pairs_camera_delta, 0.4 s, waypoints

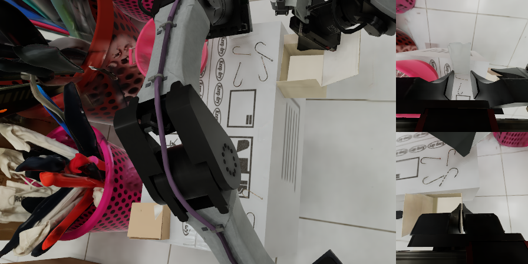R 208 -176 773, -52 13 84, 19 -94 27, 2. L 78 -211 772, 40 -27 88, 91 -3 -42, 42. Camera 697, -46 -21 -86

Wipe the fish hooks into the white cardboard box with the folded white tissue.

R: position x=-2 y=+0 z=-1 rotation rx=+0.1 ry=-0.5 rz=-0.3 grip=-1 | L: position x=+7 y=+4 z=+13 rotation rx=-0.6 ry=+0.1 rz=+0.2 grip=-42
